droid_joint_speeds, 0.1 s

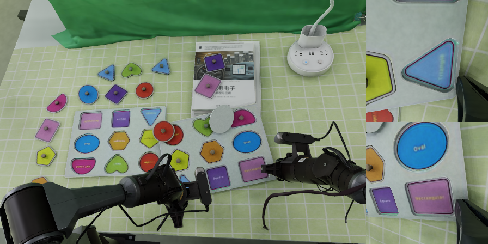R joints 23 86 -27 54 19 -29, 227 -141 24, 25 39 -88, 9 -92 -38, 1. L joints -56 91 -38 4 42 19, 133 113 16, 1 -1 -100, -98 -21 -1, 0. Camera 1 -5 837, 41 13 -90, 6 -99 -12

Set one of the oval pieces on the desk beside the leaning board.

[0.00, 0.00, 0.00, 0.00, 0.00, 0.00, 0.98, 0.11, 0.04, -0.06, 0.00, 0.01, 0.23, 1.00]
